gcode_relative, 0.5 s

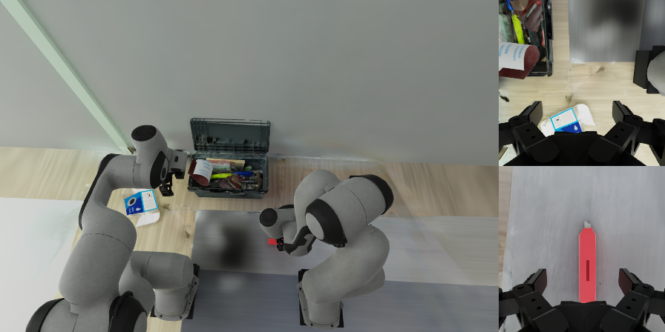R 212 -146 86, 4 -24 -97, -100 -8 -2, 85. L 320 303 396, -3 0 -100, -100 0 3, 85. Camera -99 -18 1357, 47 3 -88, 5 -100 -1

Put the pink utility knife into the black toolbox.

T1 G91 G1 X0.2 Y-1.4 Z-6.2 A0.0 B0.0 C0.0 S84.5
